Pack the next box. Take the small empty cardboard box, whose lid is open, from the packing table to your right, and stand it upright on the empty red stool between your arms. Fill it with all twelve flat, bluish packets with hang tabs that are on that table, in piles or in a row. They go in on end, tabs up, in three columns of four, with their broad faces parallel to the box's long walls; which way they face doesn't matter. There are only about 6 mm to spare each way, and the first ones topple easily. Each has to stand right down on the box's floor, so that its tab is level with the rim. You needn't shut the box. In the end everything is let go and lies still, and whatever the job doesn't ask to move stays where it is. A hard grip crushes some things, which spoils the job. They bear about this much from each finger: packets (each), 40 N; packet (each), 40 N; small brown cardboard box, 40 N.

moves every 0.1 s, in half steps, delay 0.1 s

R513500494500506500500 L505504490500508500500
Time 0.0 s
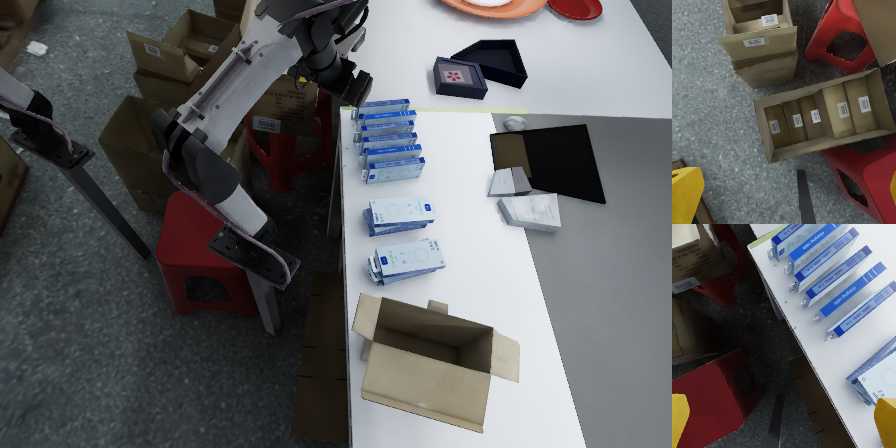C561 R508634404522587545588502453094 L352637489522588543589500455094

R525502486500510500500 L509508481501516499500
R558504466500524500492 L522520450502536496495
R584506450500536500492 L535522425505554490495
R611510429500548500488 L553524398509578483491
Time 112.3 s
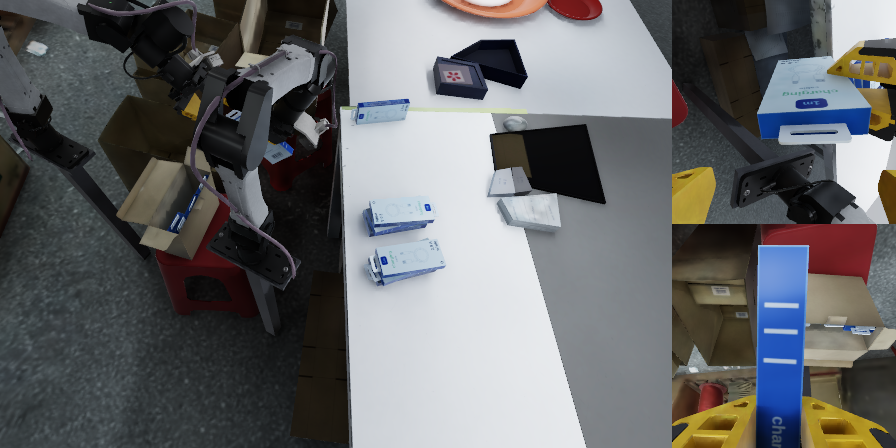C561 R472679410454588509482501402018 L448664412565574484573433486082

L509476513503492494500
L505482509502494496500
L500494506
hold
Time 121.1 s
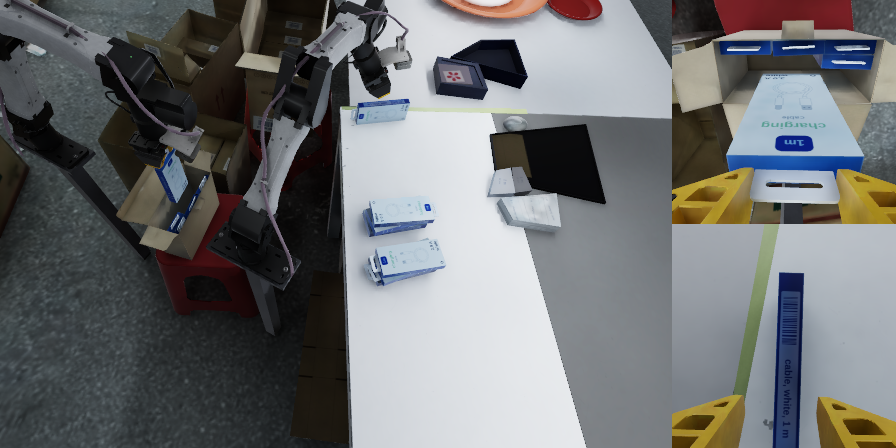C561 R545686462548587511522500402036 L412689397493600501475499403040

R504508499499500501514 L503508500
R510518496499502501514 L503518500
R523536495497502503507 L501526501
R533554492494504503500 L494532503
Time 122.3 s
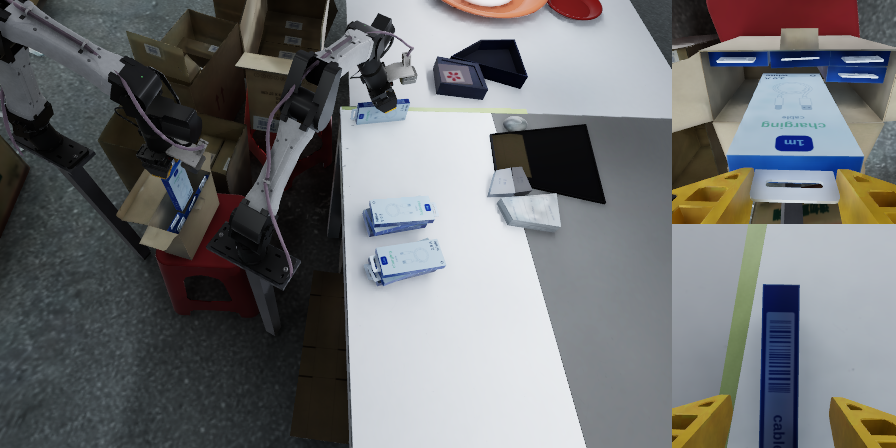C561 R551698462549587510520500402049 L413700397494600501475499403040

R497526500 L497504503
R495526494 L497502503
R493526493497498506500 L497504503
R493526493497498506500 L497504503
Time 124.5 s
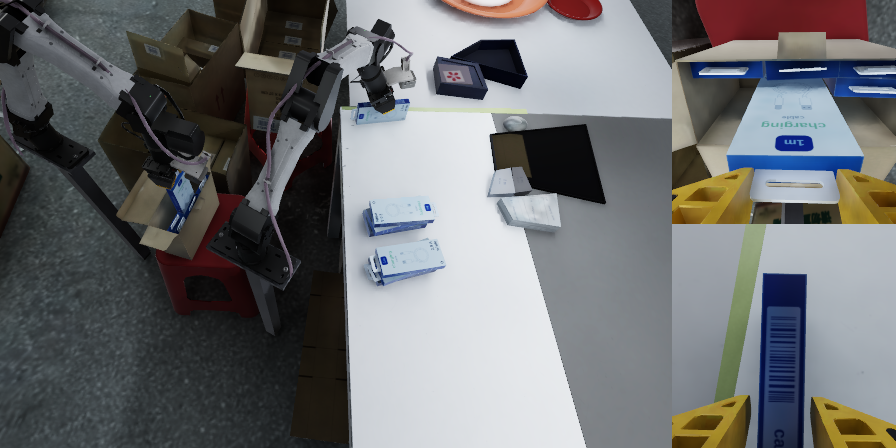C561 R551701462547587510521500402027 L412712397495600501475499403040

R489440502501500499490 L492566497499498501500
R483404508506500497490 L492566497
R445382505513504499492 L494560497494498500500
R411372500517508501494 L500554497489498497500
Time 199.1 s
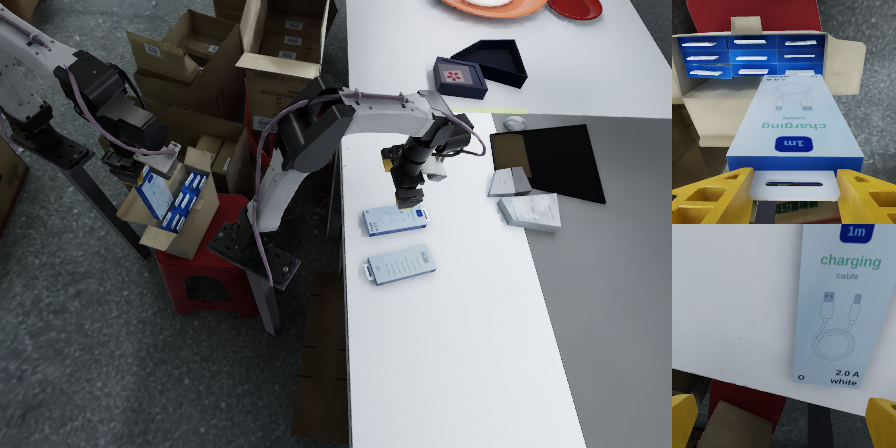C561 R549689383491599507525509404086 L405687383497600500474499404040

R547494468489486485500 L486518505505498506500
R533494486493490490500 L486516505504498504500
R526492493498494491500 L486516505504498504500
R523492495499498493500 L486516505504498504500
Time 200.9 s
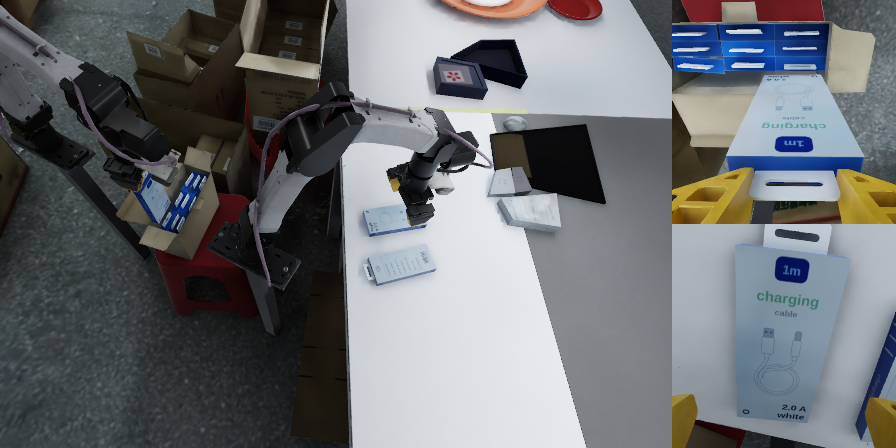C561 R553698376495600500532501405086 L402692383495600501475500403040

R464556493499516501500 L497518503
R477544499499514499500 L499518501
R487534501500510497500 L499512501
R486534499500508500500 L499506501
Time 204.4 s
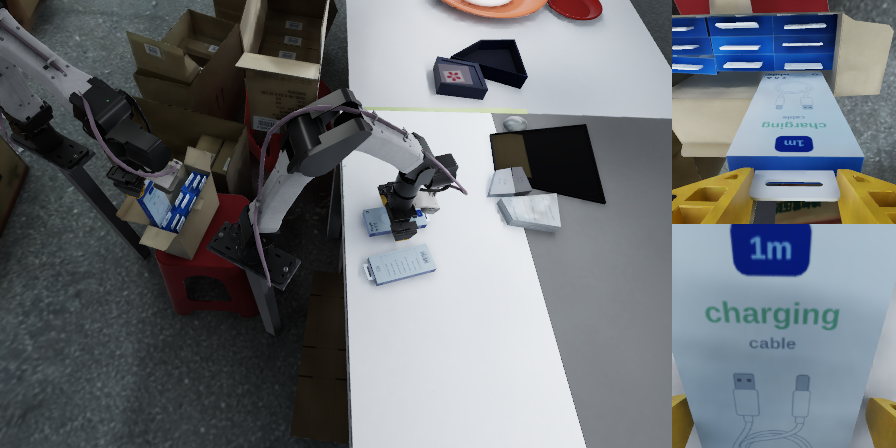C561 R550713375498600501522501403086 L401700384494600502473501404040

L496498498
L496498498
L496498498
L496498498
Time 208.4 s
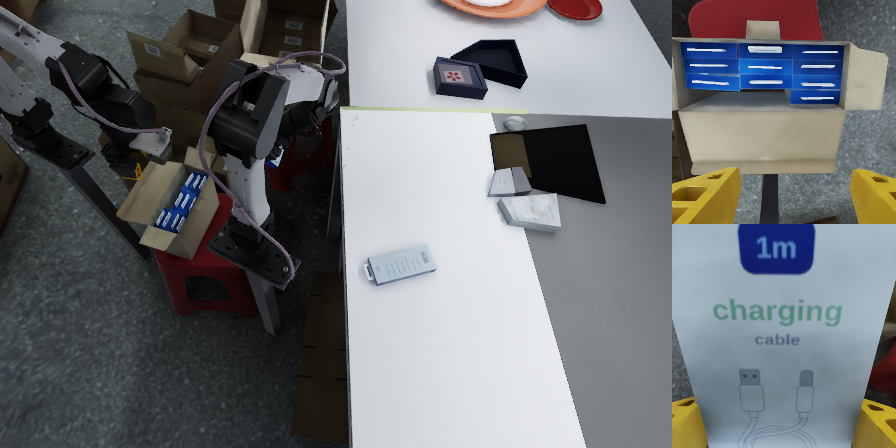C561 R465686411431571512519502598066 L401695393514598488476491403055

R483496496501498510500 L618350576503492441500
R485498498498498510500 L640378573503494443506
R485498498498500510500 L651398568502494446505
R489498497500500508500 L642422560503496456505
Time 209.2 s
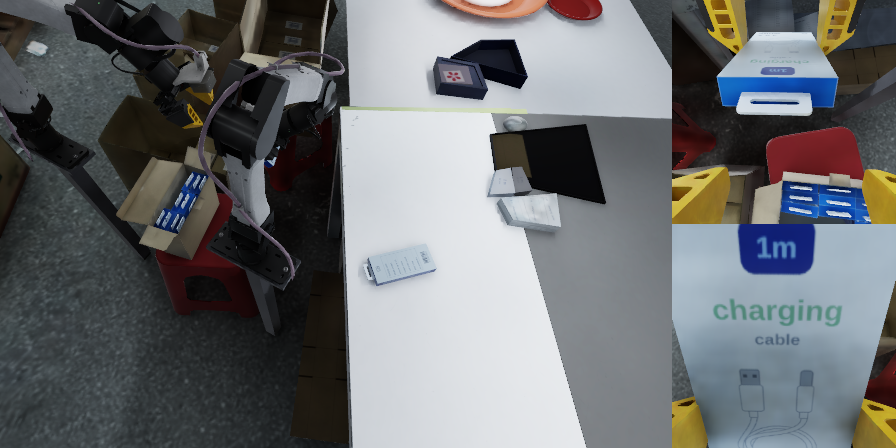C561 R463685411427567513517500599066 L440668413559580487482498402066

R500504500 L526458511503498486500
R500504500 L517462509503498489500
L517462509503498489500
L515462511503496489500
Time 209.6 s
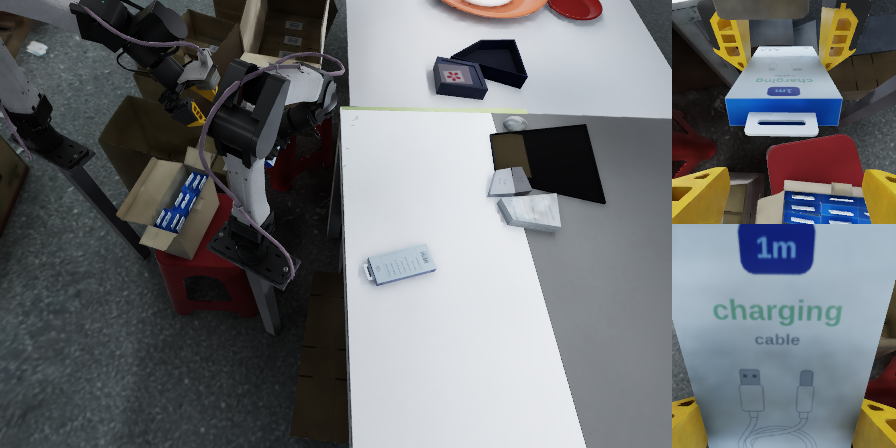C561 R463685411427567513517500599066 L442667413560579486481497402066

L516462512503496489500
L512470510503496492500
L508482509503496494500
L503490506
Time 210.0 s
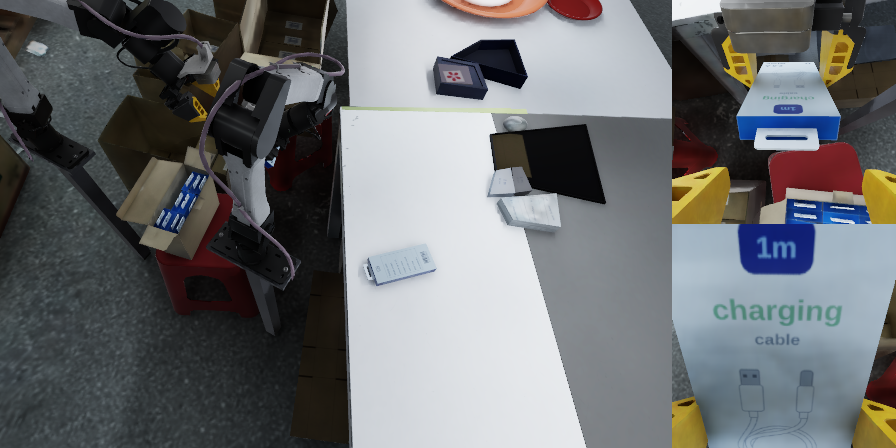C561 R463685411427567512517501599066 L444663414563576486481498402066

L500494506
L500496503
L500496503
L500496500
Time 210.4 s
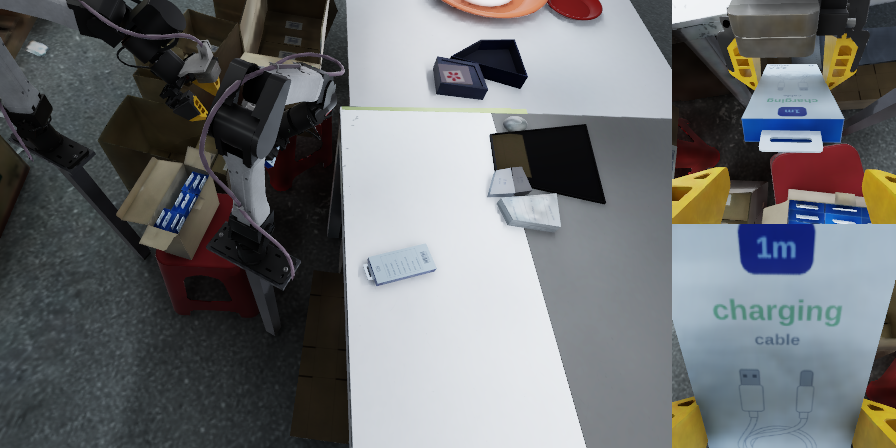C561 R463685411427567512517501599066 L444663414564576488482499402066

L500496500
L500496500
L499496499
L499496499
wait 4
L504504499
L510510499
L521528497500500497500
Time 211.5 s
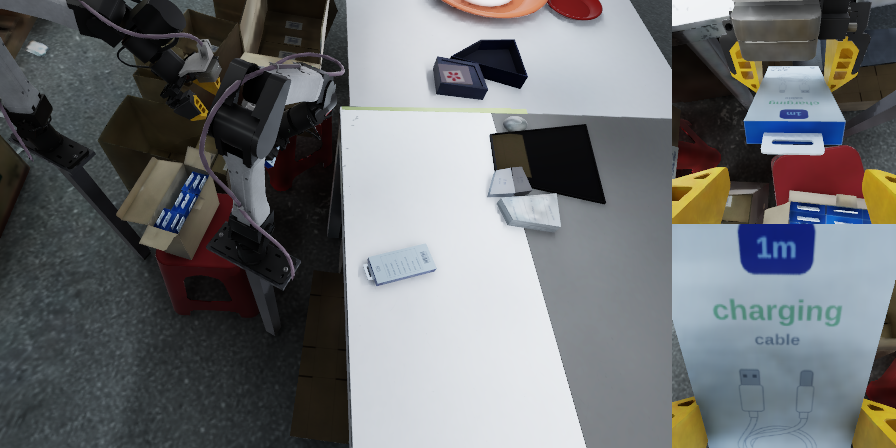C561 R463685411427567512517501599066 L444662414565575488482500402066

L530546494
L523564493498500507500
L513580494498500515500
L503568494498500515500
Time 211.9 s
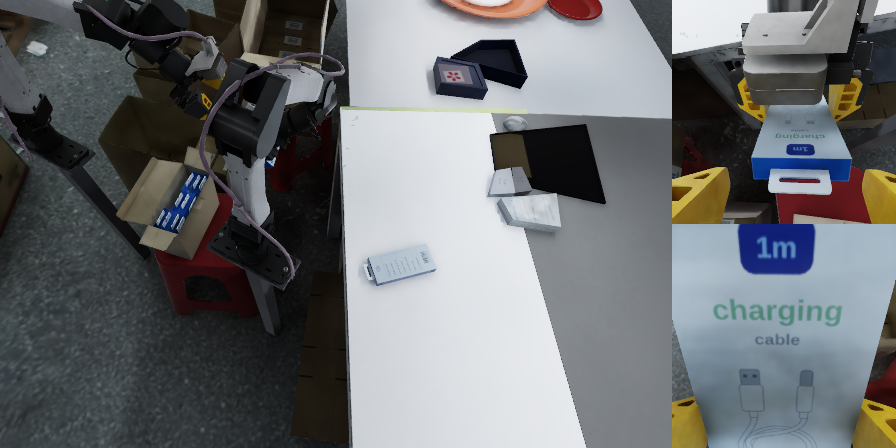C561 R463685411427567512517501599066 L450661415570570488482501402066

L496558493499500514500
L493552493498500513500
L493550495498500513500
L490552495499500514500
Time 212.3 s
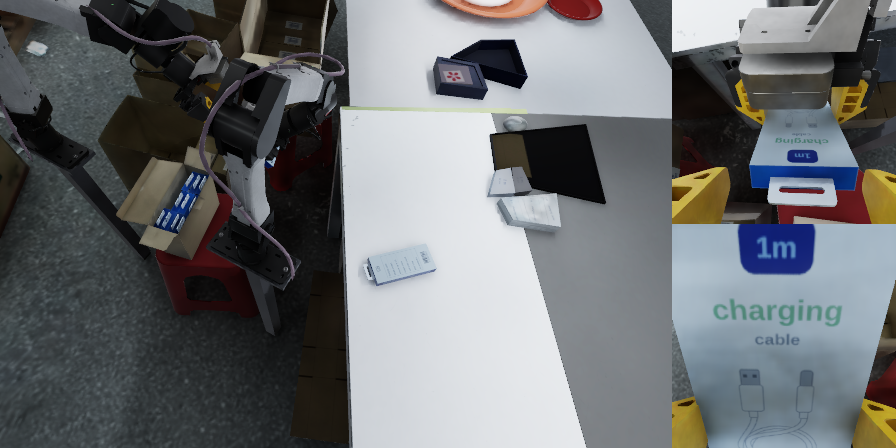C561 R463685411427567512517501599066 L451663415570570488482501402066

L492552494499500514500
L492548497498500513495
L493534498498500510495
L496514498498500504490
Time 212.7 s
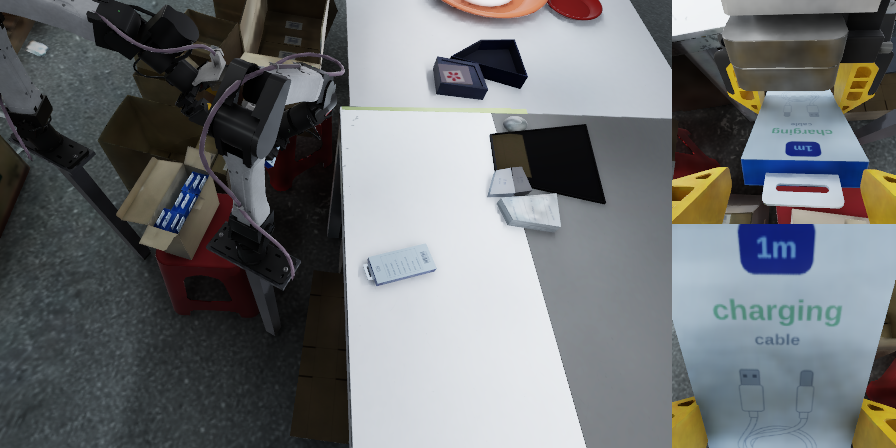C561 R463685411427567512517501599066 L450667415567573488482500402065

L499502499500500500490
L497500500500500500490
L499500499500500500490
L499496499500500500490
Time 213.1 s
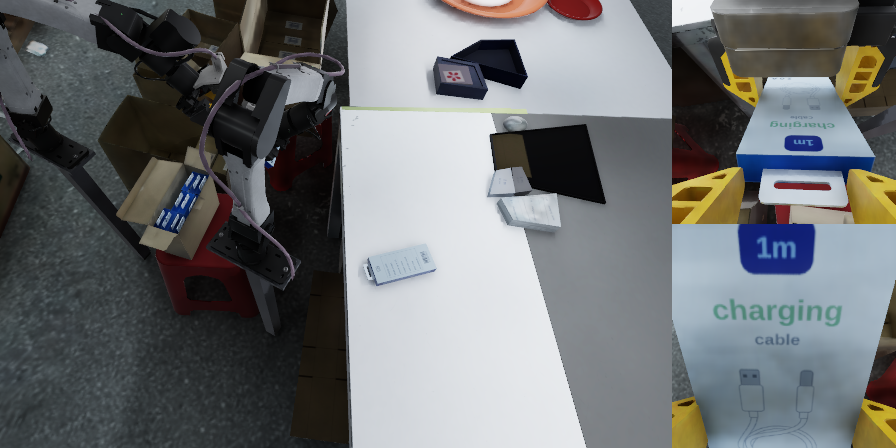C561 R463685411427567512517501599066 L450670415565575488483499402051

L500496500500500500490
L500496500501500499490
L500496503501500499493
L500496503501500499495
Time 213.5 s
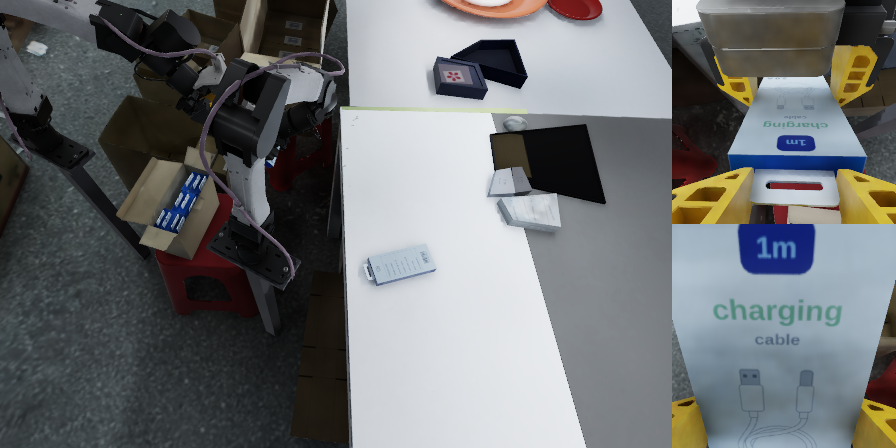C561 R463685411427567512517501599066 L450670414565575487482499402040

L500496503501500499495
L500496503501500499505
L501496501
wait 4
R500500497500500500521
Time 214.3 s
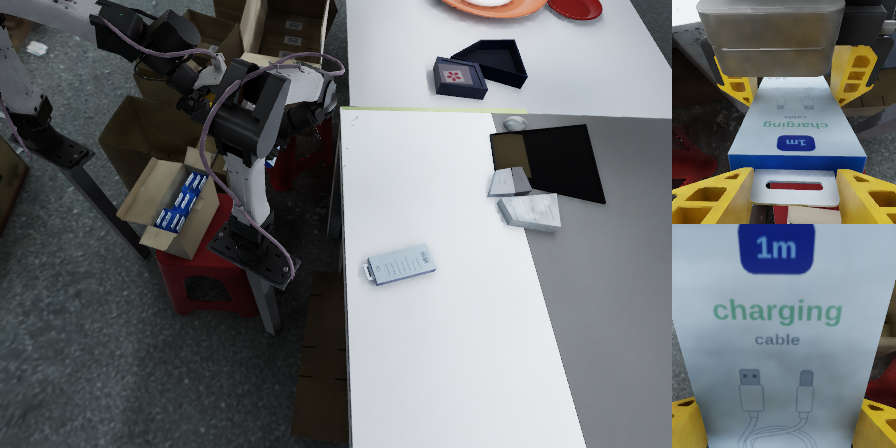C561 R463685411427567512517501599066 L450670414565575487482499402040

R500500500500500500521
R500500500500500500512
L500498497
L499496496
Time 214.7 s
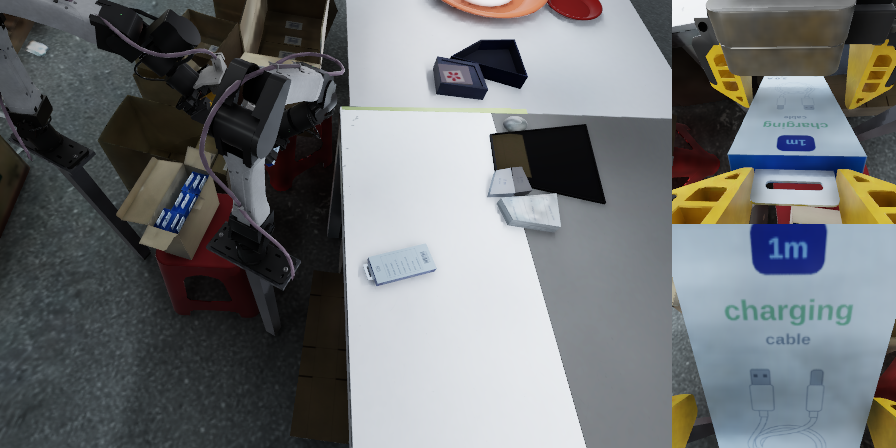C561 R463685411427567512517501599086 L450670415565575489483500401040

L499498496
L500498497
hold
R510492496497502500500 L486500494501502507500
R520482495 L474502489502502511500
R561474499489518497500 L444506478507504529500
R598474503483532491500 L422500465511506539500
R639496501467556481500 L409490456514508545500
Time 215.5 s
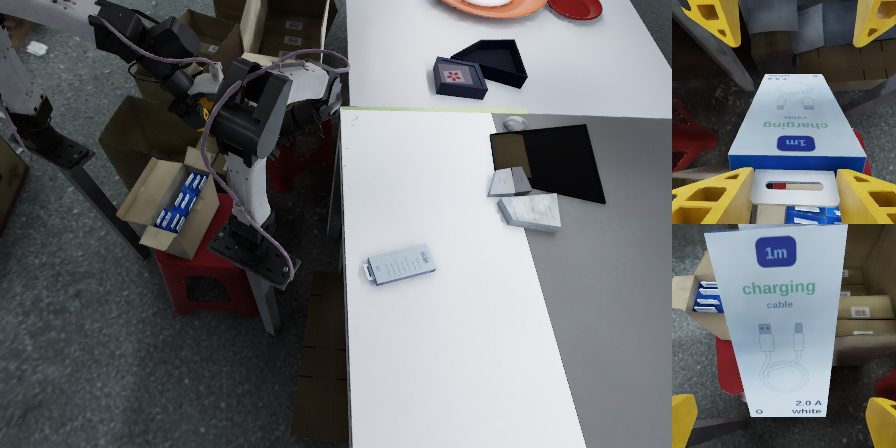C561 R467681410427567512522507597086 L441675413551585489482499402040

R659518496452574477500 L410478455515508540500
R672530478440588479500 L407484455518506543500
R674534466436596480500 L404492457518504546500
R675532449437602482500 L415508461515502543500
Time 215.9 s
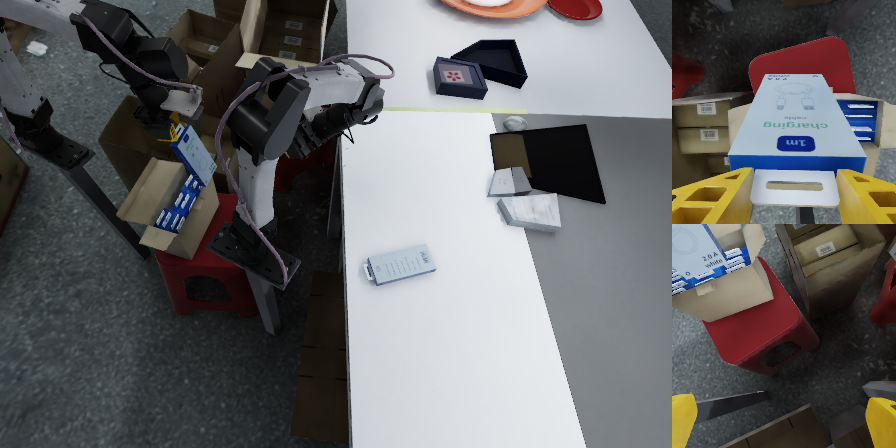C561 R492682409440577523558521579086 L420676405519598494474499403040

R671528436438604483500 L426532467514500542500
R665526420441606486500 L453556478511496530500
R661524410444608486500 L472570487509496519500
R652522394447610486500 L482570498506494513500
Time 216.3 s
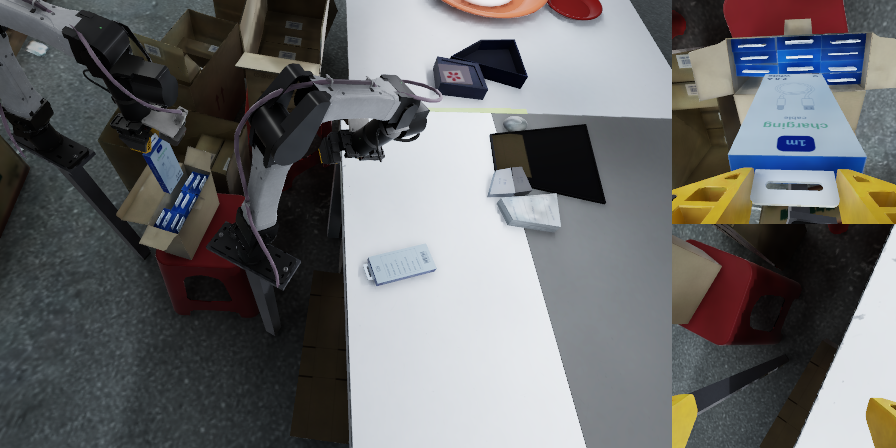C561 R518685400460588526590532530086 L408680399500600499471499404040

R646518384450610486500 L486564502505496512500
R635514372452612489500 L490542501505496509500
R628512361454612488500 L490528501505496509500
R616510351457612488500 L494518500504496507500
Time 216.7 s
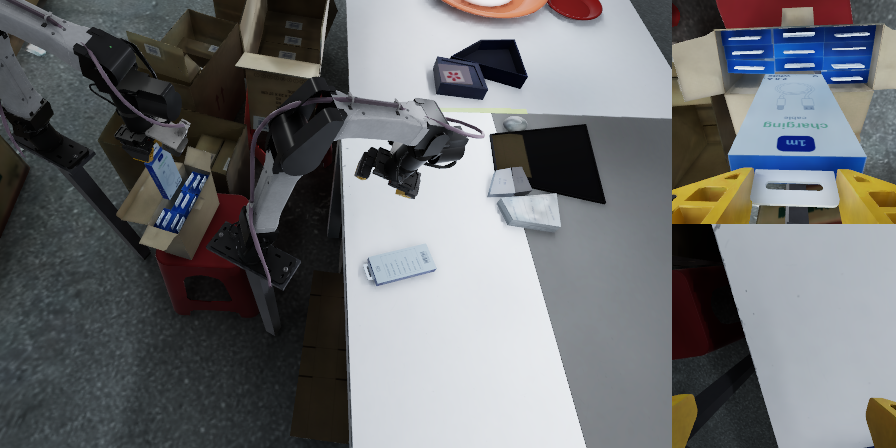C561 R541687382479595522592526470086 L407687399498600500472499404040

R606508344457612488500 L494518500504498507500
R587504353462602488500 L494518500504498507500
R574504362465592488500 L494518500504498507500
R553502395473570492500 L494514500504498504500
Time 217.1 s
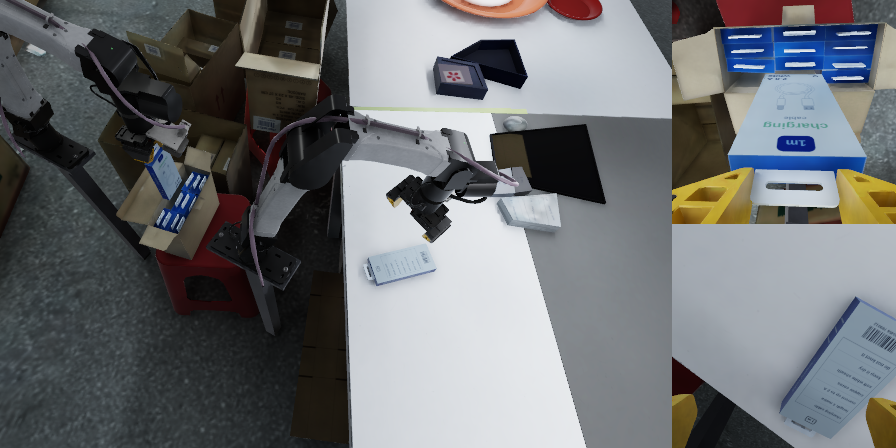C561 R555688362492599512567514427086 L407687399497600500473500404040

R541502420479554492500 L496508501
R528502453486532494500
R520502471490520495500
R517502480493512495500
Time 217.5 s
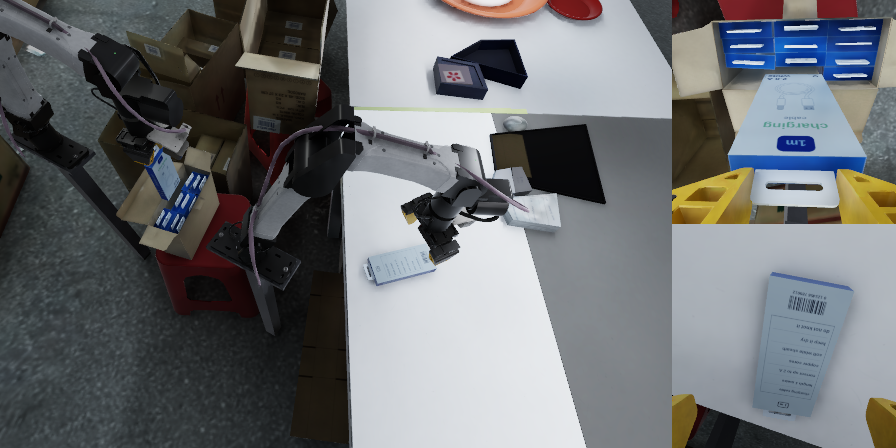C561 R560688349497600503543505410086 L406689399495600502473501404040

R516502482493508495500
R515502484494506497500
R515502484496506496500
R511502485496506496500
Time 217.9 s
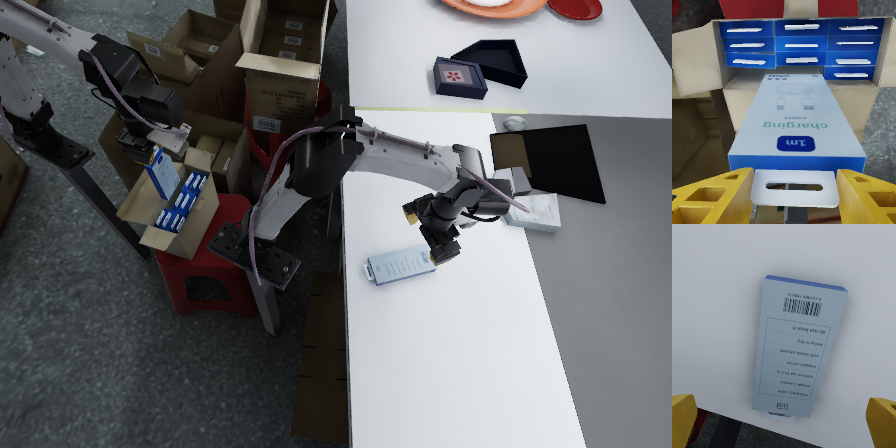C561 R561689349497600503541504409086 L406689399495600502473501404040

R506500489
R502500496
hold
hold
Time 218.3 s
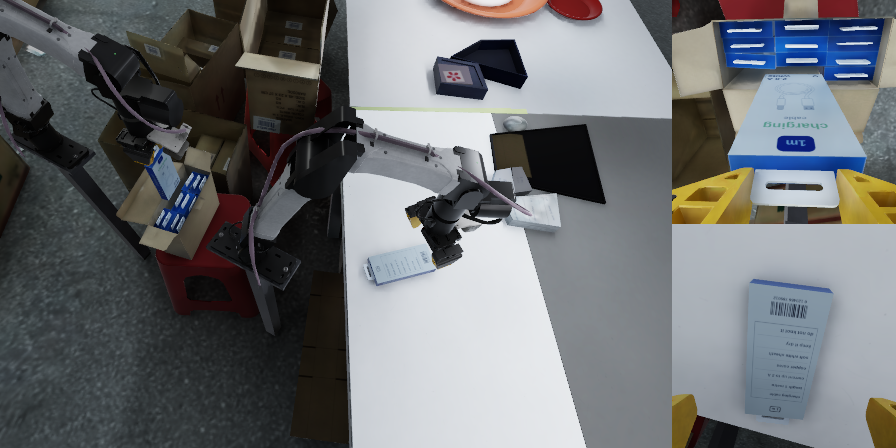C561 R562689347499600501539502408086 L406689399495600502473501404040

hold
R492510500500500503500 L501506499500498500500
R482518498501502504500 L504512499501494501500
R456548494501506510500 L503518500500494503500
R430572491501510516500 L501520499500494503500
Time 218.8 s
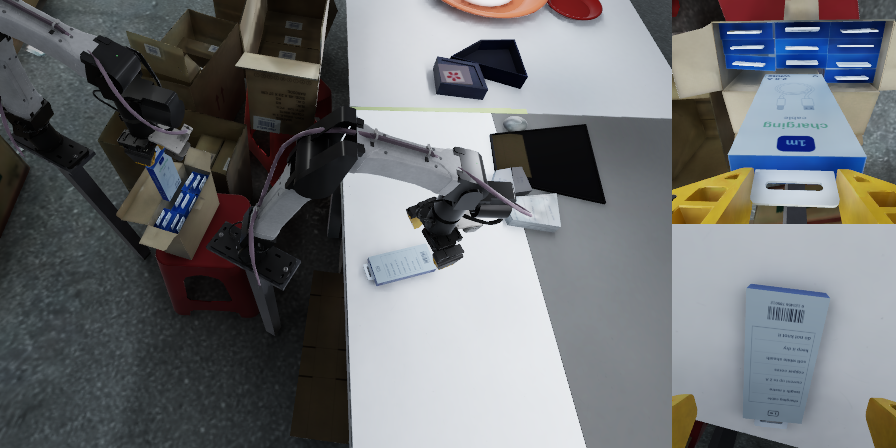C561 R563691347500600501538501408086 L407691399495600502474501403040

R427578491501512516500 L500520500
R442568493500514508500 L497518500
R469550496500512500500 L497516500
R482542498500508497500 L497516500
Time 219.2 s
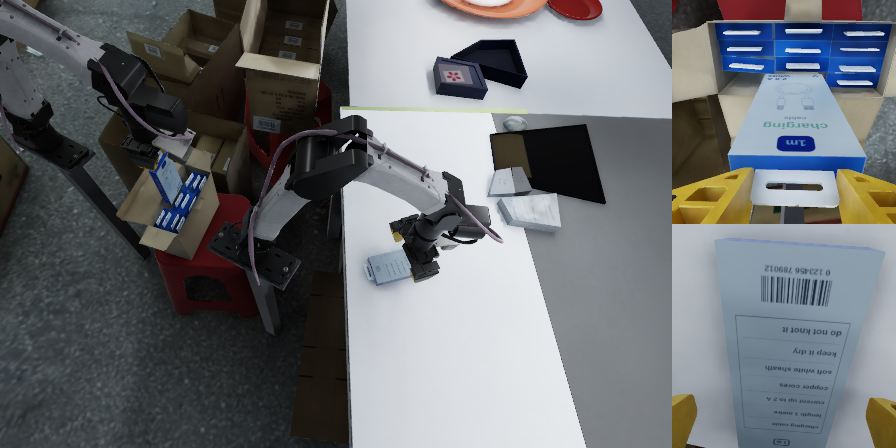C561 R555706346492600501533504406086 L407694399494600502476501403040

R492532500499506496500 L500510500
R492532500500504497500 L497504500
R494522500500502497500
R497516500500502497500
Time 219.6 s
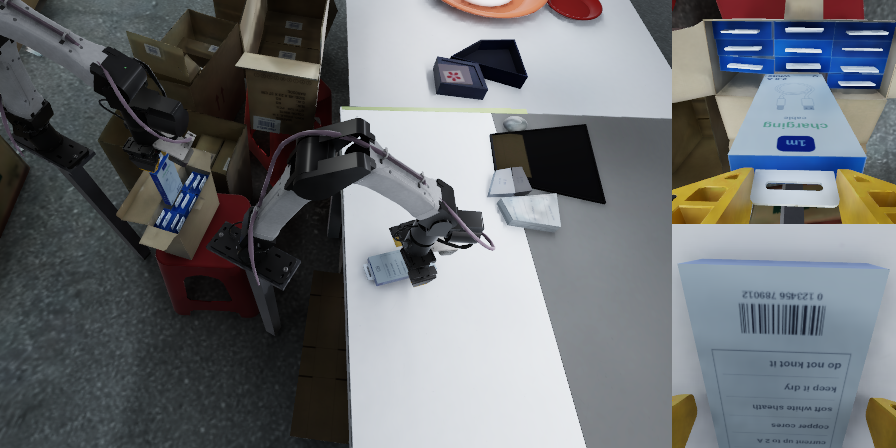C561 R557711345499600501530501405086 L407696399494600503476501403040

R492514500
R484512501
R479512500501500507500
R479512500501500507500
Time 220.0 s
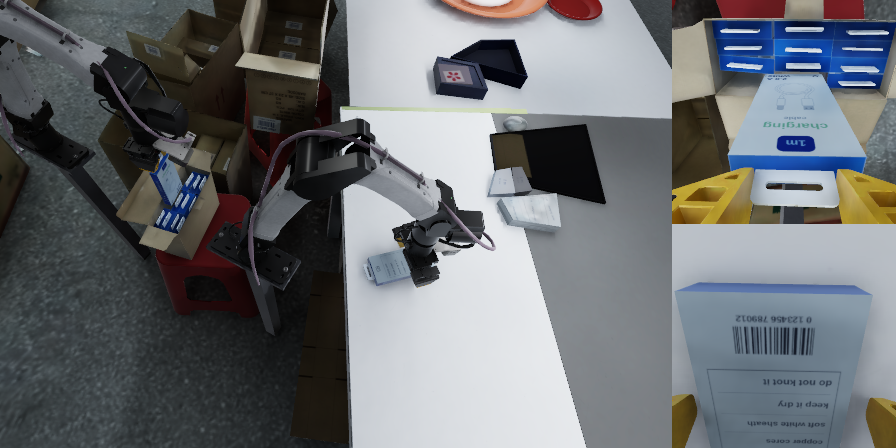C561 R559711345502600501529500404086 L406696399494600503476501403040

R479512500501500507500
R479512500501500507500
R482510501500500506500
R487506501
R493504501
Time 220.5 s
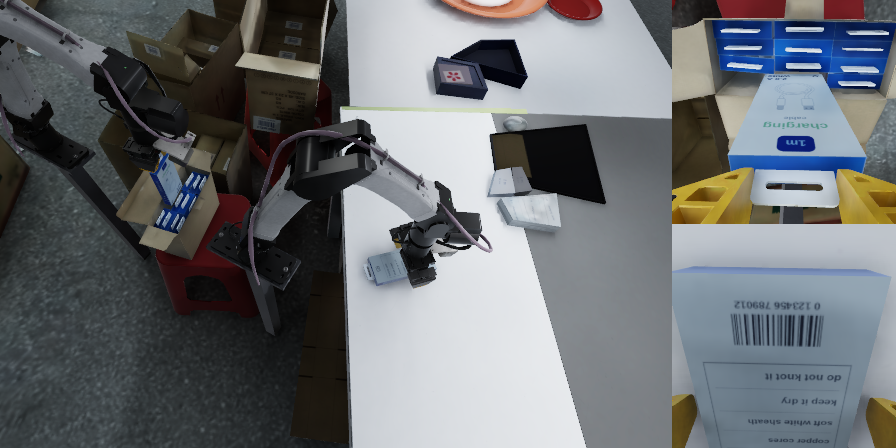C561 R557712345500600501529501404086 L406696399494600503476501403040

hold
hold
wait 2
L497502503
L494506503
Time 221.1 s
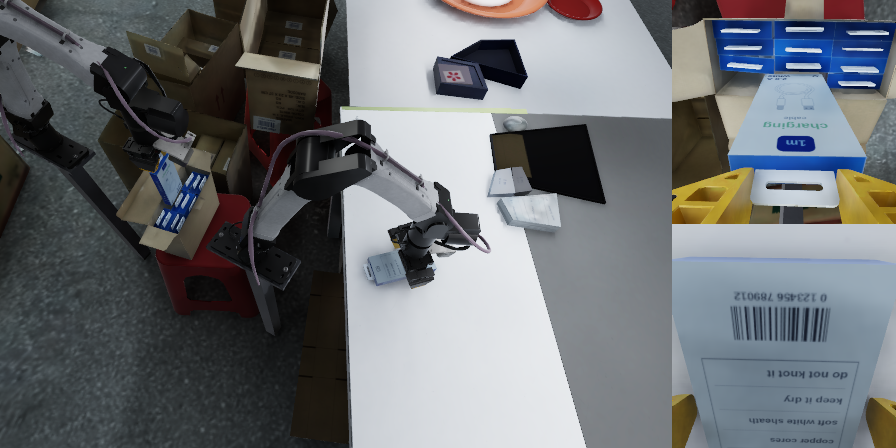C561 R556713345499600501529501404086 L406696399494600503476501403040

L493508501501500501500
L494508503
L494510503
L491512502
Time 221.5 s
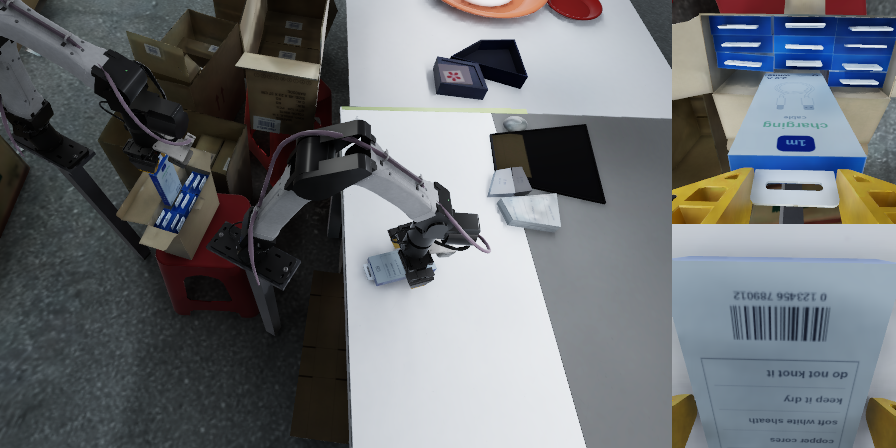C561 R556713345499600501529501404086 L405698399493600503476501403040

L493512501
L496512501
L497506500
hold
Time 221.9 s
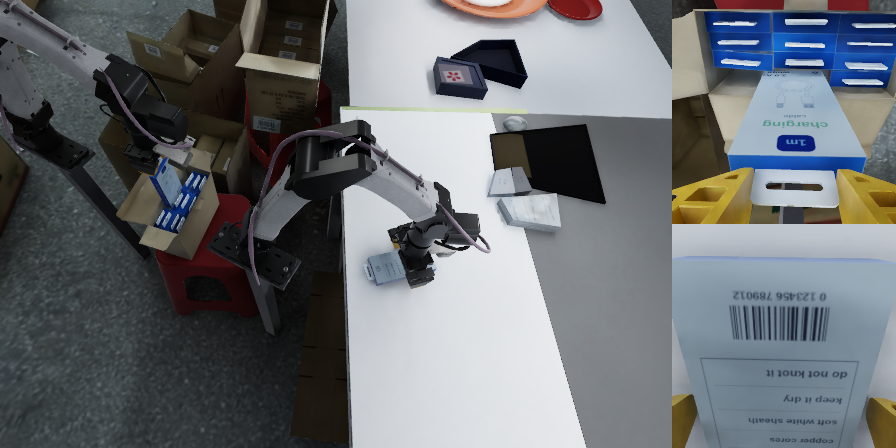C561 R556713345499600501529501404086 L405700400493600503477501403040

hold
hold
R501498499500500500495 L499508501
R500498500500500500495 L500516500
R501498501500500500490 L501536501499502501500
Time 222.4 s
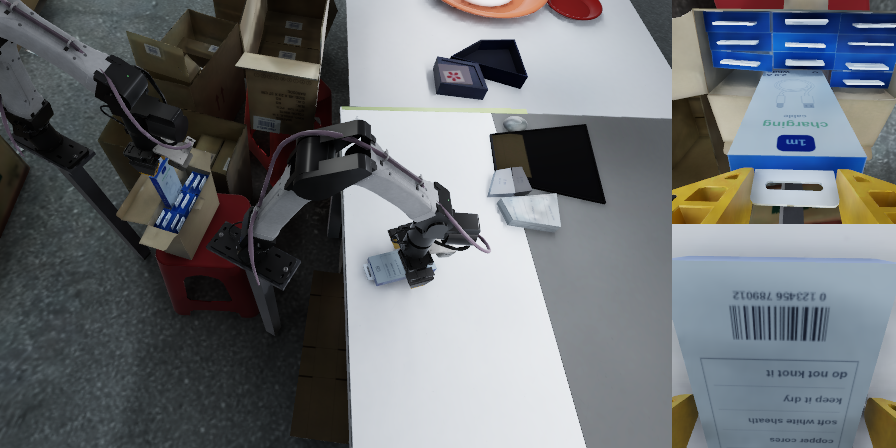C561 R556713345499600501529501404083 L405701400493600503477501403040

R501498501500500500490 L503552503498504504500
R501498499500500500490 L497572500498504507500
R501498499500500500490 L493582498500506506500
R503486500500500500490 L492584497500504506500
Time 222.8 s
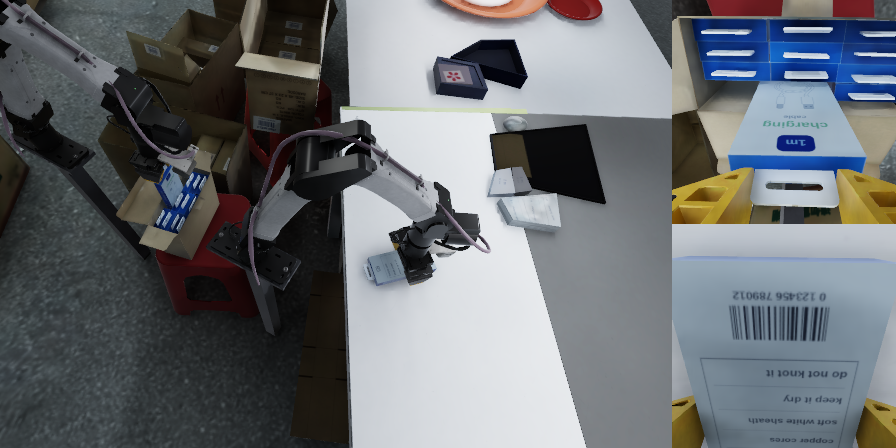C561 R556713345499600501529501404069 L405709400494600503476501403040

R503472500501498499492 L490582495500504506500
R504434504501500499493 L489578497495504507500
R508398512502500496495 L487574498493504507500
R509394557510504491505 L489566499488502508500
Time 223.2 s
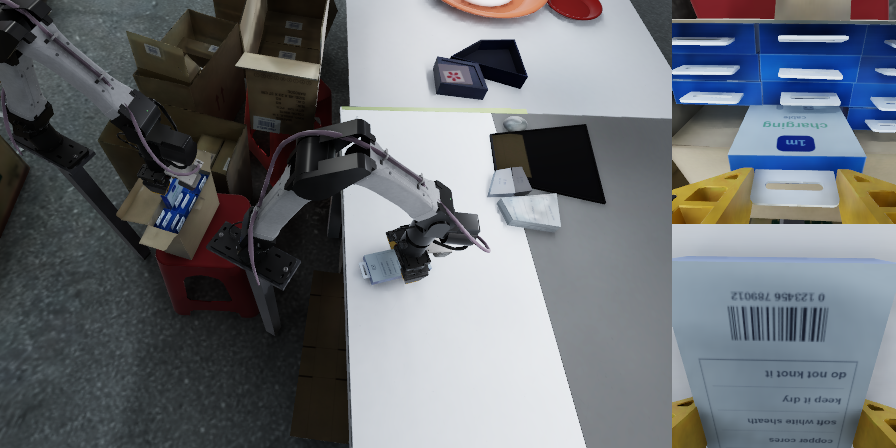C561 R553711345493600501529503404066 L405721400494600502476501403040

R502404601517508489500 L489560499485504511500
R472436642523512498500 L491548502488502508500
R454460661529516506500 L493536501490502507500
R433470658529522514500 L494522500494504505500
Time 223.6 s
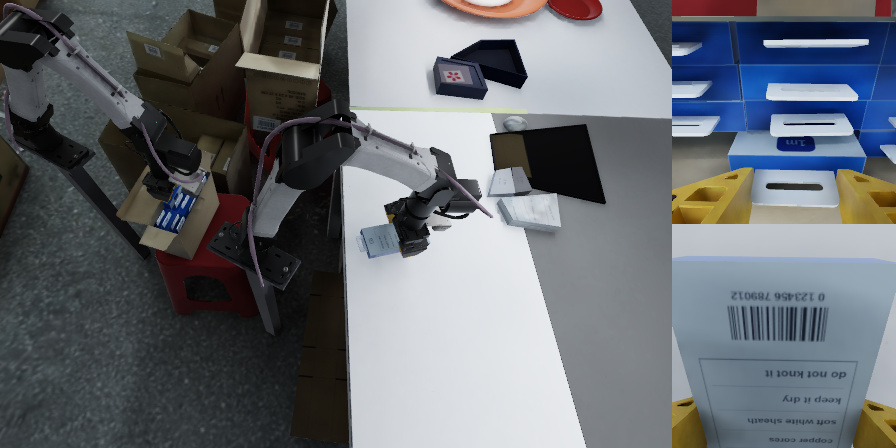C561 R549699359491599505528507404066 L404731399492600497476495403040

R409476653529526523500 L496514498496504504500
R393476644526526528500 L497510497496502504500
R383474636523528531500 L497510497496502504500
R373468624518528535500 L497510497
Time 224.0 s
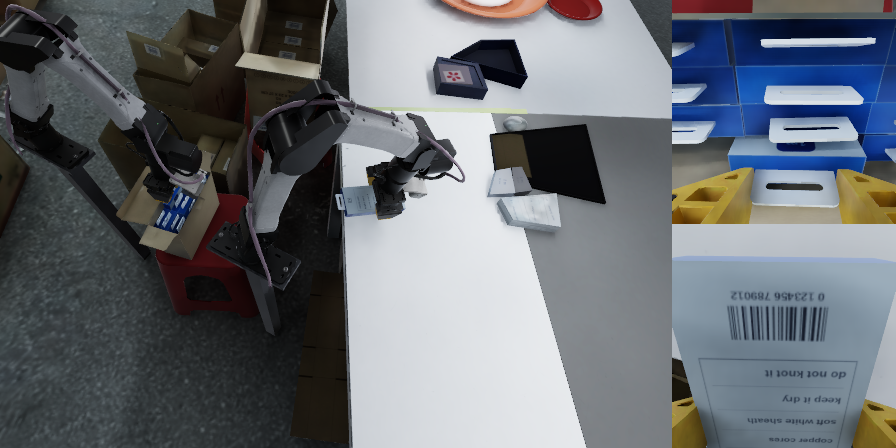C561 R535698383481597516520519404066 L404732400491600497475495403040

R366466617517528539500 L497510497
R356466604509528543500 L497508497497502503514
R350464594506528546500 L500504497496502501506
R341462578499528550500 L501488499
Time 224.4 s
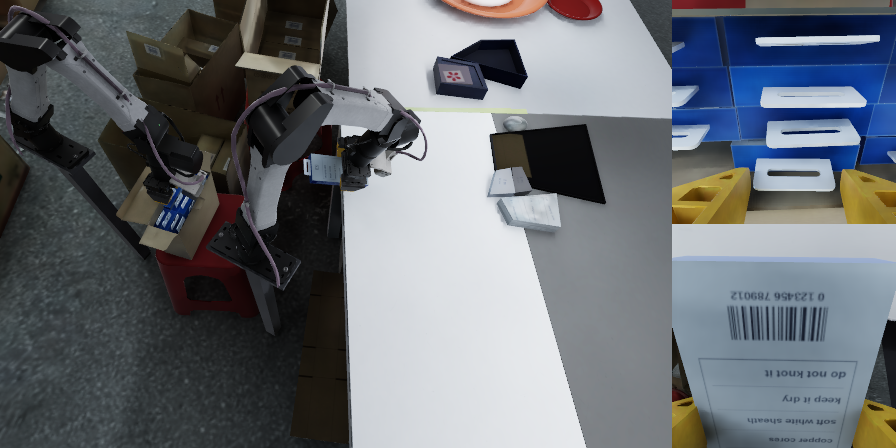C561 R514696401464591521507525403066 L403733399490599495475493403047

R336458566495526551500 L501474501
R331454549486526553500 L508438506500498494500
R328452537481526553500 L512400508501498489500
R345454523478524550500 L530354516499496469504
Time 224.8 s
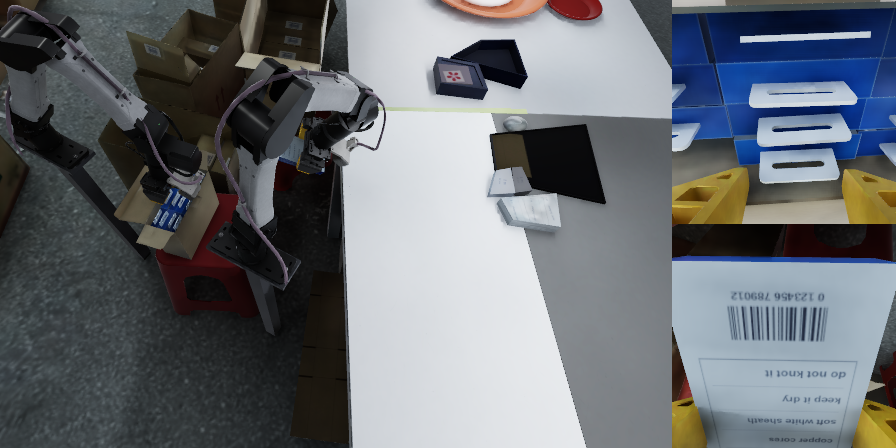C561 R487692410445582517495518402066 L400730399485599495474491404047

R361454513477522546500 L544328522497494452500
R398460507481520536500 L540318532495494445506
R426466505487516528500 L525324539498494448500
R457472504493512520500 L522332542499494452506
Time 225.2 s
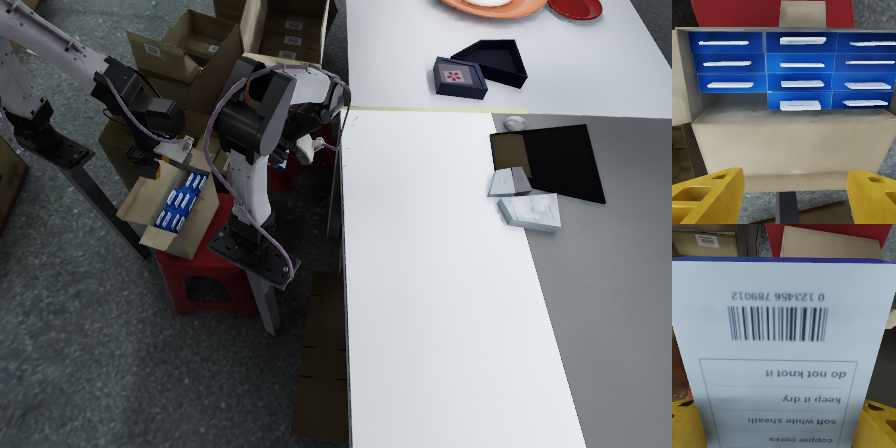C561 R467689411432572512487503401066 L405704402507599490476492403052

R474478504499508514500 L531336542501494450505
R483482502501506510500 L572342540500492446507
R486484502504504507500 L604346540499492439505
R486484502504502507500 L629376537500492443505
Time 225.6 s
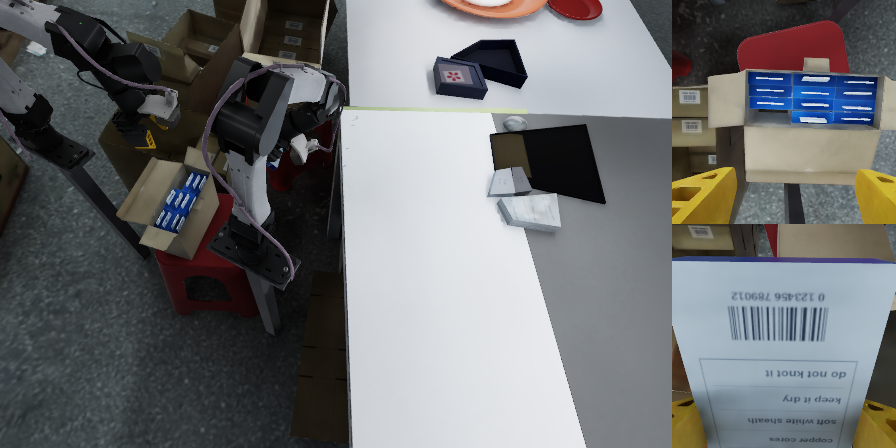C561 R465687411429570512483499402066 L411682408531594488479495402060

R486484502505502506500 L642398531498494448500
R490486504505502506500 L635422523498496456505
R493490501 L617442521497496464500
R497496500 L581450515498498474500
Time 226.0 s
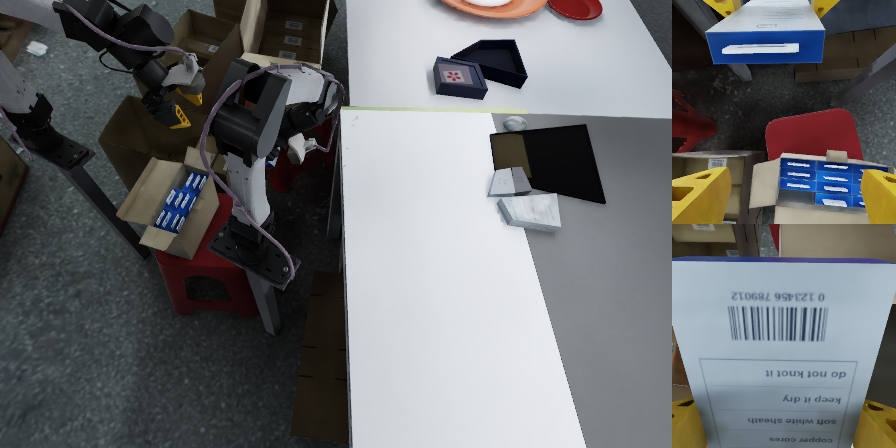C561 R463686412428568514482500402066 L434668413555582488481498402066

L559452511500498479500
L536458507499498484500
L524464505502498487500
L515468505502498490500
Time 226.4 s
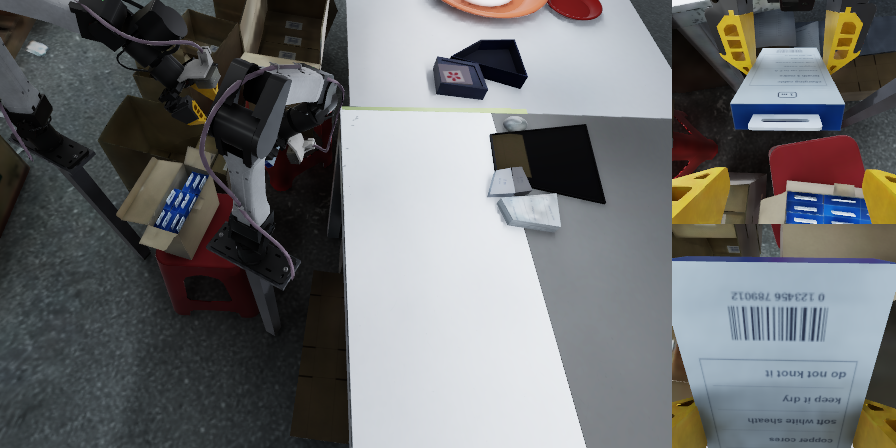C561 R463685412427567514481501402066 L442666414561578487482498402067

L514468506502498490500
L514468506502498490500
L514468506502498490500
L510474505502498493500
L506484503
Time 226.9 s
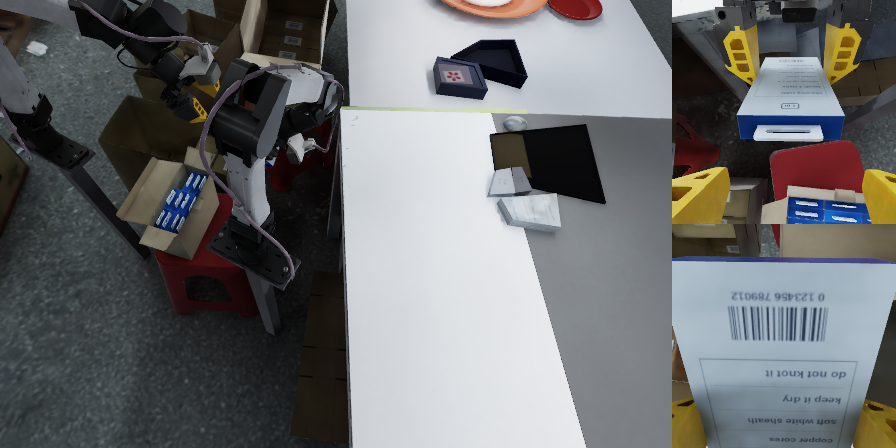C561 R463685412427567514481500402066 L443664414563577487482499402067

L501492504
L498496504
L498498504
L500498503
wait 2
L503504500500500497500
L508512500499500496500
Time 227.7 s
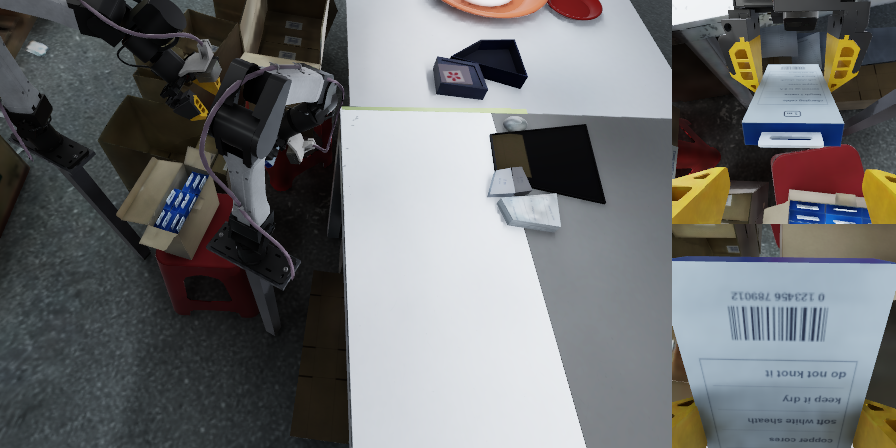C561 R463685412427567514481500402066 L444662414564576488482499402067

L517530498497500494500
L519554497496500498500
L512572495498500507500
L506576495498500513500
